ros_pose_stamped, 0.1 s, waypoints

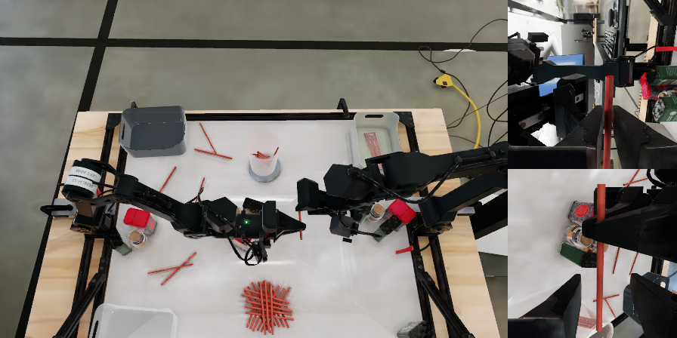R -27 -101 238, 1 63 -78, -1 78 63, 33. L -61 -88 218, -1 -100 -4, -1 4 -100, 6. Camera -305 13 1049, 42 0 -91, 0 -100 -1
right_pose: {position: {x: -0.0271, y: -0.1009, z: 0.2377}, orientation: {x: -0.002, y: 0.942, z: 0.334, w: 0.007}}
right_gripper: {position: 0.0327}
left_pose: {position: {x: -0.0613, y: -0.0876, z: 0.2178}, orientation: {x: 0.001, y: -0.721, z: 0.693, w: 0.007}}
left_gripper: {position: 0.0059}

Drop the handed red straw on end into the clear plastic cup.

right_pose: {position: {x: -0.0259, y: -0.1060, z: 0.2444}, orientation: {x: -0.003, y: 0.944, z: 0.331, w: 0.009}}
right_gripper: {position: 0.0342}
left_pose: {position: {x: -0.0559, y: -0.0854, z: 0.2217}, orientation: {x: 0.017, y: -0.717, z: 0.696, w: 0.024}}
left_gripper: {position: 0.0000}
